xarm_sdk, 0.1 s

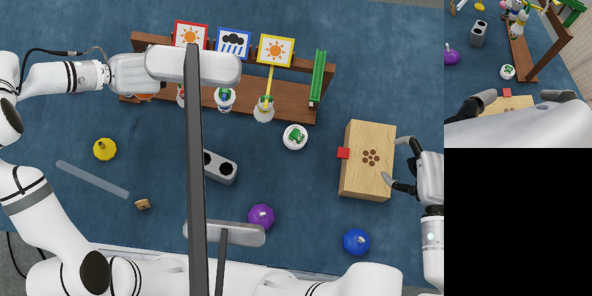R 308 -325 238, 43 70 -57, 89 -25 38, 60, tips -4 83 137, -14 134 153, -14 79 81, -30 80 71, -46 83 61. L 425 216 246, 17 4 -98, 15 -99 -1, 25, tips 0 91 123, 21 116 146, 18 80 81, 34 81 71, 54 79 71. Camera -4 -1 1354, 26 3 -97, 11 -99 0
right.set_servo_cartesian([308.4, -324.8, 237.8, 146.3, -46.9, 100.6])
right.set_gripper_position(524)
right.move_thumb(-3.5, 83.1, 137.1)
right.move_index(-14.5, 134.2, 153.4)
right.move_middle(-13.9, 79.2, 80.9)
right.move_ring(-30.4, 79.8, 70.7)
right.move_little(-45.9, 83.0, 61.2)
left.set_servo_cartesian([424.6, 216.5, 246.2, -179.3, -10.0, 8.6])
left.set_gripper_position(223)
left.move_thumb(-0.2, 91.2, 122.8)
left.move_index(20.5, 115.9, 146.5)
left.move_middle(17.9, 79.8, 81.5)
left.move_ring(33.5, 80.8, 70.6)
left.move_little(54.4, 79.1, 70.8)

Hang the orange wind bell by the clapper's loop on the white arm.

right.set_servo_cartesian([308.4, -324.7, 237.7, 146.3, -46.9, 100.5])
right.set_gripper_position(504)
right.move_index(-14.5, 134.4, 153.4)
left.set_servo_cartesian([428.8, 216.1, 242.6, -179.4, -10.0, 8.7])
left.set_gripper_position(0)
left.move_thumb(-0.2, 91.1, 123.0)
left.move_index(20.5, 115.7, 146.4)
